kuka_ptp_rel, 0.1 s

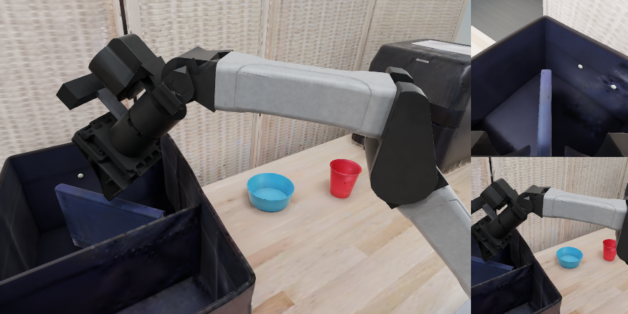R joints 42 134 138 -47 4 3, 445 389 186, 58 43 -69, 60 -80 1, 42. Camera -9 461 491, 72 -48 -50, -54 -84 2

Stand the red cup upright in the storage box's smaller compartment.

PTP_REL {A1 -1.28, A2 -2.86, A3 -1.32, A4 -1.58, A5 -1.74, A6 -1.80}
GRIP(42.3)
